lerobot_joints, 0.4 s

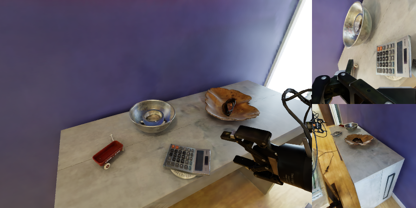R joints 78 25 0 -133 -98 119 48, 292 476 140, 90 10 -42, -36 -38 -85, 88. Camera 153 773 446, 73 -43 -54, -51 -86 -1
{"j1.pos": 78.0, "j2.pos": 25.0, "j3.pos": -0.2, "j4.pos": -133.3, "j5.pos": -98.4, "j6.pos": 119.1, "j7.pos": 48.2, "grip.pos": 100}

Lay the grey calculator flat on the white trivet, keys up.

{"done": true}
